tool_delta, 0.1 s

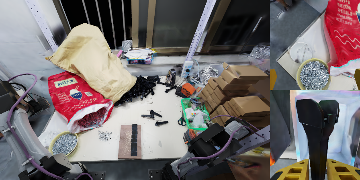R 465 736 258, -4 99 12, 100 3 7, 17. L -501 472 312, -42 79 45, 72 0 69, 93. Camera 827, -1 72 69, 100 1 0

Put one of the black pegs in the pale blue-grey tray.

R502498507502503498483 L500500500
